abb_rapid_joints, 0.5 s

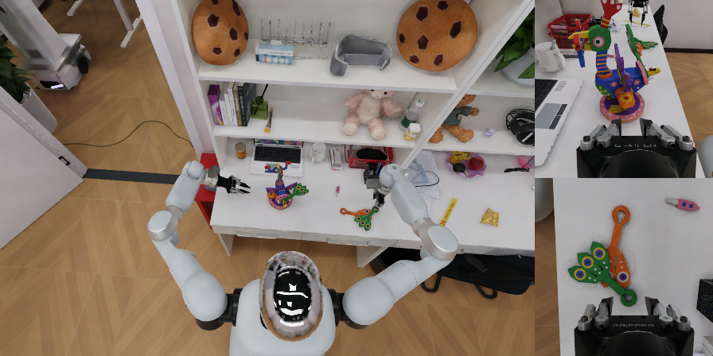R joints 14 32 -65 67 -2 -11 -74, 528 -492 104, 4 -8 -100, 100 -5 4, 49. L joints 0 -48 56 -45 -50 -12 75, 585 153 141, -1 -83 -55, -100 1 1, 28. Camera -86 42 1442, 49 1 -87, 0 -100 -1
T_ROB_R: MoveAbsJ [13.7,32.4,-65.1,67.0,-2.2,-11.4,-73.5], vmax, fine, tool0;
T_ROB_R: g_MoveTo 48.6;
T_ROB_L: MoveAbsJ [-0.4,-48.3,55.6,-45.4,-50.4,-11.6,75.1], vmax, fine, tool0;
T_ROB_L: g_MoveTo 27.6;

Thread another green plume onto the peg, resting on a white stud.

T_ROB_R: MoveAbsJ [16.2,34.8,-71.7,62.5,-4.4,-5.0,-72.3], vmax, fine, tool0;
T_ROB_R: g_MoveTo 49.3;
T_ROB_L: g_MoveTo 28.1;
